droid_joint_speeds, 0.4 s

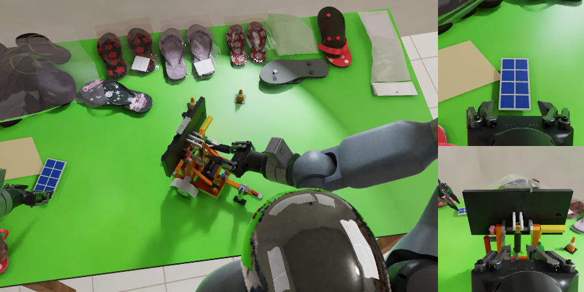R joints -140 -45 75 124 85 10 25, 442 35 183, 54 69 -48, 79 -62 0, 25. L joints 129 9 -64 -82 -76 19 23, 482 516 48, 47 -20 -86, -39 -92 0, 76. Camera -38 104 1206, 43 -8 -90, -18 -98 0

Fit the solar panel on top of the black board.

[0.00, 0.00, 0.00, 0.00, 0.00, 0.00, 0.00, 0.75, 0.29, 0.26, 0.01, 0.17, -0.26, -0.24, -0.08, 0.27]
